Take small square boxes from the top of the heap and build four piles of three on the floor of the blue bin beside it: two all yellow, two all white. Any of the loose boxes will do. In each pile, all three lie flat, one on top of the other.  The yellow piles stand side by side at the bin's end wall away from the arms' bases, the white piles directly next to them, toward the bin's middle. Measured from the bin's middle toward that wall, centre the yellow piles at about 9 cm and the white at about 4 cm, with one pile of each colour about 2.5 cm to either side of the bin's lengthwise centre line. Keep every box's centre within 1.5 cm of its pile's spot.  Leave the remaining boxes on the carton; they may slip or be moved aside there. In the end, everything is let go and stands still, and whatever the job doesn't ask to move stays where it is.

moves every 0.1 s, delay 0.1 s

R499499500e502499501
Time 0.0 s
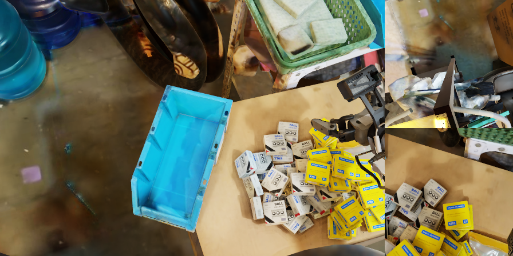C569 R573707339459561568587502550121e601697223 L409639297502583556600499498121e393605187

R497495501e506498503
R493489502500501500500e513495505
R490485502e520492508
R486483500500501499500e525489510
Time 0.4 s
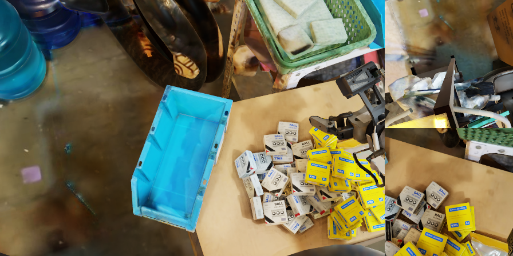C569 R571704340460561569588503548121e605695224 L409639297502583556600499498121e393605187

R484484498499502498500e529486512
R481487494497501498500e532482514
R481491489496501497500e533479515
R484496484495502496500e533476514
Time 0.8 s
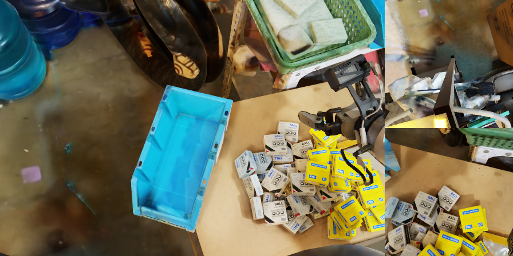C569 R565699338464564568590504544121e616689229 L409639297502583556600499498121e393605187

R486502479494502496500e533473513
R490508476493503495500e531471513
R495512474492504495500e528470512
R500514473491504495500e525470511
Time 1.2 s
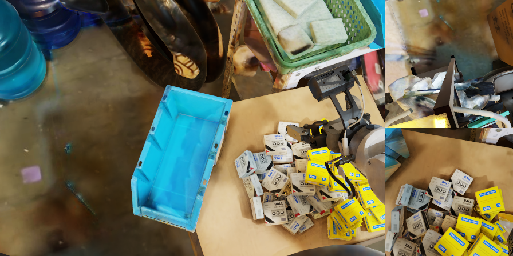C569 R560701330471572563593505537121e628679234 L409639297502583556600499498121e393605187

R505515473492504494500e522471510
R507514475493504494500e518474508
R508513478494504494500e514478507
R507510483495503495500e510483505
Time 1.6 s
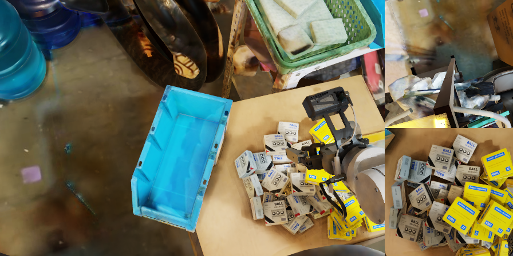C569 R562707319481581556596502529121e637669237 L409639297502583556600499498121e393605187

R504505489497501498500e506490503
R502501496e503496500
hold
hold
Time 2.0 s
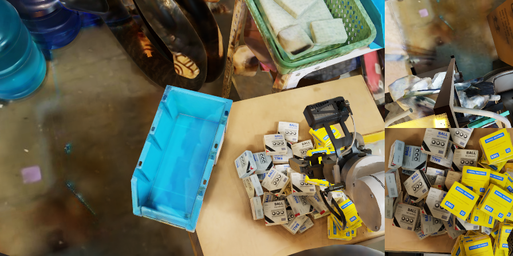C569 R564709315484583553596501528121e639664238 L409639297502583556600499498121e393605187

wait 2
Re505488507
Re510475513
R502499501e510468517
R502499501e509466517
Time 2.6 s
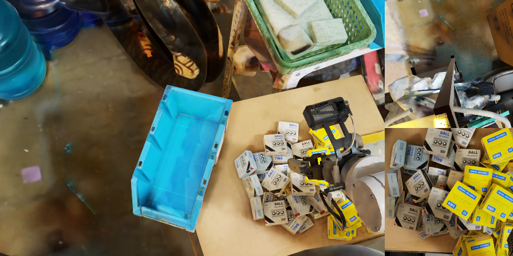C569 R563709315483583553596502528121e641659241 L409639297502583556600499498121e393605187

R503500501e508462518
R505500502e507458519
R509500502500503498500e506457518
R511500502500504499500e504458516
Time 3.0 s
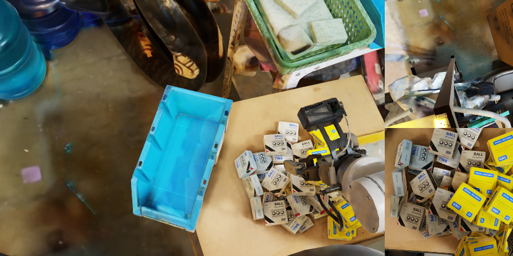C569 R561709315482583553595501530121e643650246 L409639297502583556600499498121e393605187

R511501501500504499500e503456515
R513502502500504499500e503453515
R516502502500505499500e502448516
R518502502500506499500e501442517
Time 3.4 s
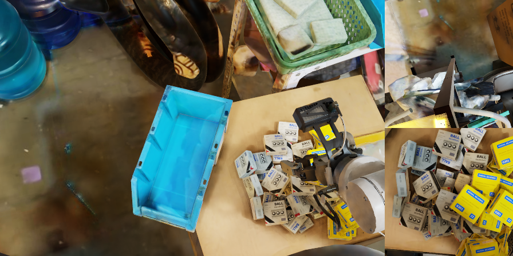C569 R559708315481583553594501533121e643645250 L409639297502583556600499498121e393605187

R520502503499507499500e500434518
R522503503499508499500e497423521
R524503503499508499500e493413524
R525503503499509499500e488404527
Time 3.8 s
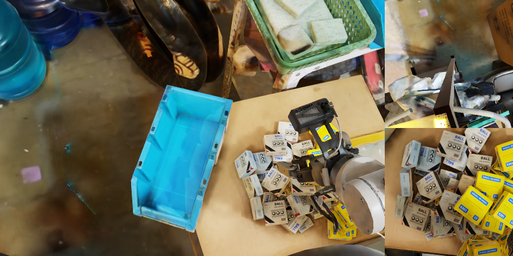C569 R557708315480583552594501535121e643642252 L409639297502583556600499498121e393605187

R527503504499510500500e483394529
R528503504499510500500e477385532
R522502503499508500500e468378538
R517501503500506500500e464380540
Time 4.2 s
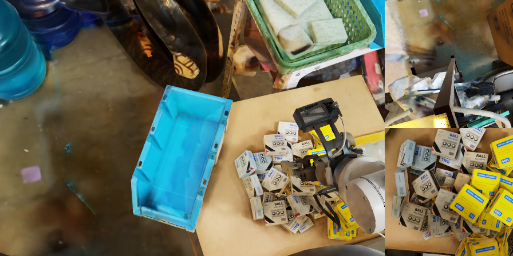C569 R559709315481583553595501532121e643638253 L409639297502583556600499498121e393605187

R515501502500505499500e464384540
R514501502500504499500e464387539
R513501502500504499500e464391538
R514500503500504499500e464394536
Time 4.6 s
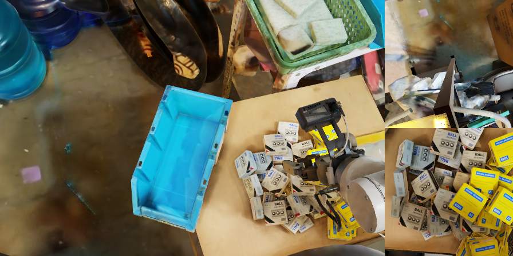C569 R560709315482583553595502531121e643635254 L409639297502583556600499498121e393605187

R516500503500504498500e465397534
R519500504501505498500e467401531
R522499506501505497500e468404527
R527499507501506496500e470409523
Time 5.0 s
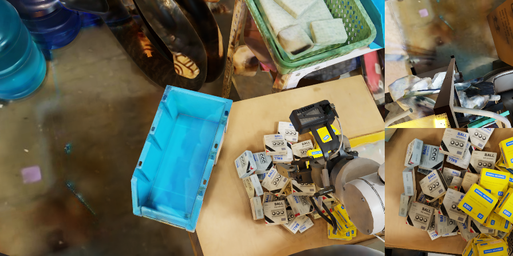C569 R556709313478583551594504533121e641630258 L409639297502583556600499498121e393605187

R532498509502507495500e473414519
R539497512503509494500e477421513
R544496515503510494500e481428507
R547496516503511494500e485437502
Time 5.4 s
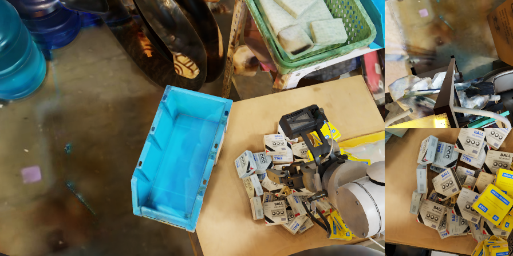C569 R552710311475584549593507537121e637623263 L409639297502583556600499498121e393605187

R547495517504511494500e488446498
R544494517504511494500e492456495
R539494515503510495500
R531495512503508496500
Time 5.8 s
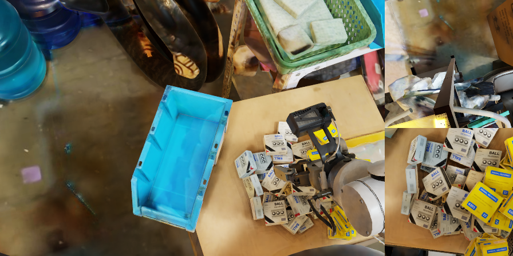C569 R557710313479584551594504533121e634613265 L409639297502583556600499498121e393605187

R523498507501506498500e499485495
R519499505501505498500e498485496
R520498506501505497500
R520499505501506498500
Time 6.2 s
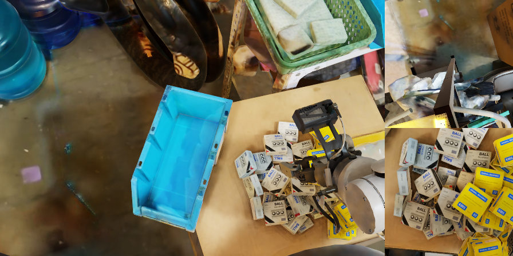C569 R559709314481583552595502532121e634610264 L409639297502583556600499498121e393605187

R520499505501506499500
R515500504501504499500
R511500502
R507500501
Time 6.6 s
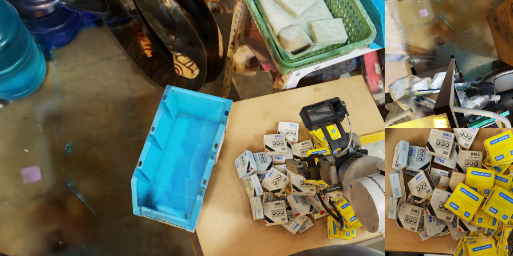C569 R562709315483583553596501529121e634609263 L409639297502583556600499498121e393605187

R504500500
R502501500
hold
hold
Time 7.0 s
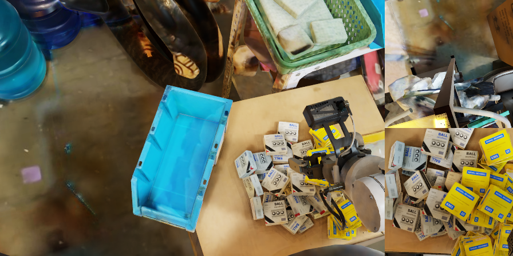C569 R563709316484583554596501527121e634608263 L409639297502583556600499498121e393605187

R501501499499501500500e499499501
R503503499497502500500e497497503
R504506500496504500500e494495505
R506508500495507499500e491494509
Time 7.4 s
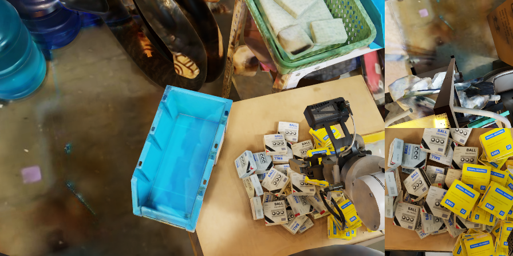C569 R564710315485584552596501526121e634608263 L409639297502583556600499498121e393605187

R507510500493509499500e488493511
R507511500492511500500e486492512
R507510500493512500500e484491513
R506510499493512499500e482491513
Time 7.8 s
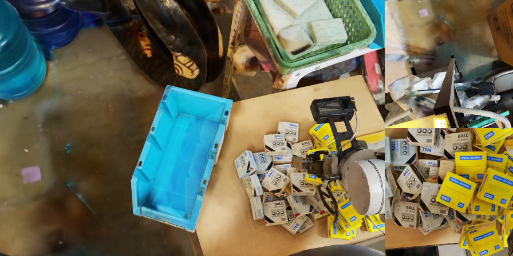C569 R567714314493589544599503510121e629605268 L409639297502583556600499498121e393605187

R505510499493512499500e481492514
R504509500493513499500e480493513
R503508500494513499500e481494513
R501507500495512499500e482495512
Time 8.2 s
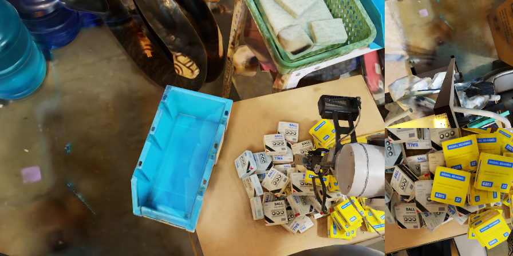C569 R570718313501594535599503490121e621602273 L409639297502583556600499498121e393605187

R500506499496510499500e483496510
R500505499497508499500e486497508
R500504499497506499500e489499506
R499502500498504499500e493500504
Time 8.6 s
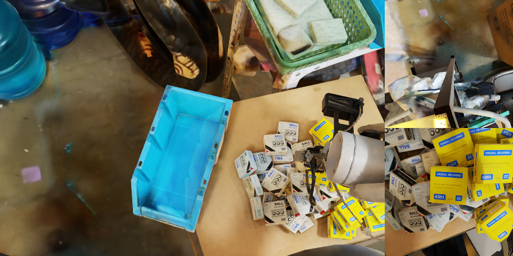C569 R570720313507596528597500475121e616600276 L409639297502583556600499498121e393605187

Re497500502
hold
hold
hold
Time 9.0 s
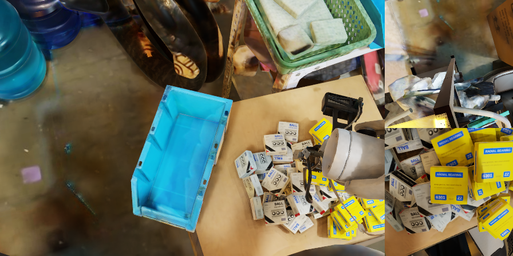C569 R570721313508596527596500473121e614600277 L409639297502583556600499498121e393605187

hold
R499503500500500500460
R498506500501500499460
R497510499500500498460
R496513498500499497470e477500512
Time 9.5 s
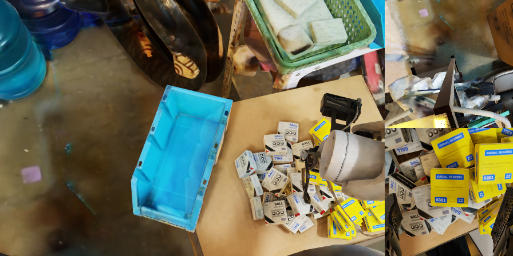C569 R569722313509596528596499473084e612601278 L409639297502583556600499498121e393605187

R497515499500499497482e474500512
R500515499500498496493
R501513499
R500512498
